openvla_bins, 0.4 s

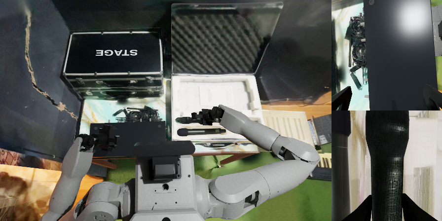R 222 61 1339, -35 24 90, -2 -97 25, 38. L -282 148 1152, 45 2 89, -3 100 -1, 89. Camera 1364, -1 -34 -94

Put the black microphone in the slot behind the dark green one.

129 133 140 128 128 128 0 128 128 128 128 128 128 255
